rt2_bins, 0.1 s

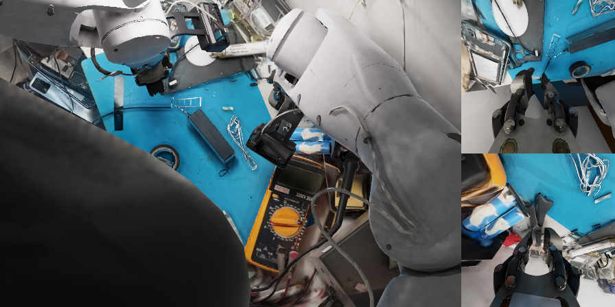R 441 -39 12, 0 0 -100, 6 100 0, 22. L 355 164 74, 0 0 -100, -68 -73 0, 12. Camera 182 -65 934, 14 8 -99, 48 -88 0

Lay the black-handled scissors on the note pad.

0 128 128 128 128 128 128 208 128 128 128 128 128 128 230
